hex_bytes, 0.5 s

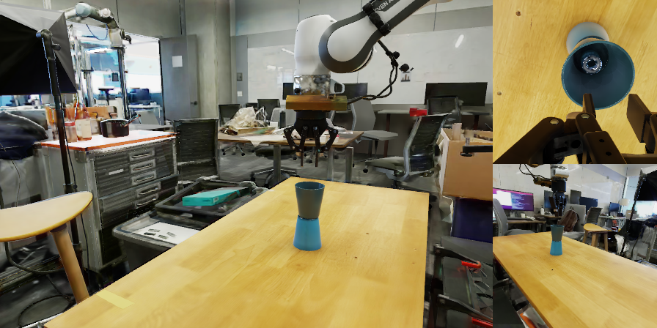R 161 175 815, 0 100 4, -98 -1 21, 33. Camera 406, 0 21 98, 100 2 0

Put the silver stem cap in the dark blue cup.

80680280B8098088109EC
